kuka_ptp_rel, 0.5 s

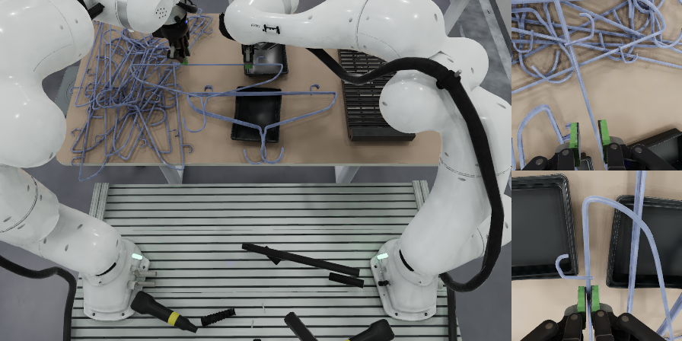R joints 24 31 20 -83 -11 112 136, 542 32 106, 0 -1 -100, -100 -1 1, 4. L joints -22 1 1 -120 -1 126 -99, 533 215 141, 8 -3 -100, 98 -17 9, 20. Camera -192 7 945, 42 0 -91, 0 -100 0

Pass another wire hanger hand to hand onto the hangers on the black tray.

R: PTP_REL {A1 -4.41, A2 -9.33, A3 0.04, A4 -14.20, A5 2.83, A6 5.33, A7 -3.42}
R: GRIP(0.0)
L: PTP_REL {A1 1.46, A2 0.95, A3 0.75, A4 1.24, A5 -1.25, A6 -2.38, A7 22.27}
L: GRIP(20.0)
